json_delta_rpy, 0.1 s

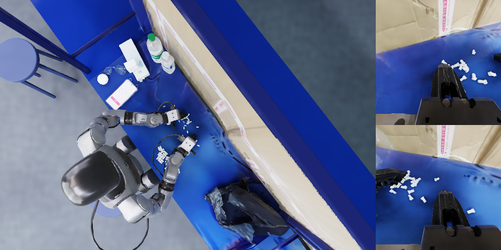R 320 -66 14, 84 23 -49, 28 -96 2, 0. L 346 45 8, 83 -36 -42, -39 -92 0, 0. Camera 294 -46 1003, 3 4 -100, 81 -59 0

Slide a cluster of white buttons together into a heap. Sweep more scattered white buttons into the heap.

{"right": {"position": {"x": -0.8, "y": -6.2, "z": 0.0}, "rotation": {"roll": -0.3, "pitch": 0.0, "yaw": 0.1}}, "left": {"position": {"x": -1.3, "y": -5.7, "z": -0.2}, "rotation": {"roll": -0.1, "pitch": 0.0, "yaw": -1.7}}}
